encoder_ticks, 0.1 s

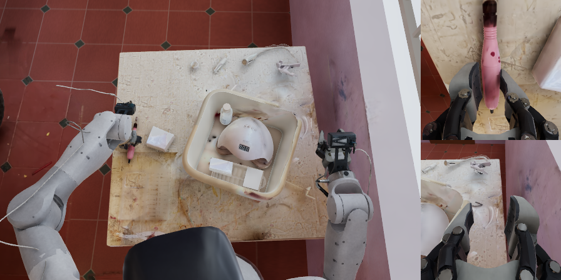R joints -103 -62 119 -127 -53 -5 47, 467 -407 220, 97 -1 -23, -1 -100 0, 41. L joints 23 -57 -9 -67 7 24 -67, 538 236 18, 17 -2 -98, -10 -99 0, 22. Camera 76 -43 1206, 36 0 -93, -3 -100 -1
872,1339,3406,598,1443,1993,2588,41,2314,1402,1947,1290,2130,2318,1287,22

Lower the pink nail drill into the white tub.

872,1339,3406,598,1443,1993,2588,40,2298,1413,1943,1268,2130,2328,1264,11
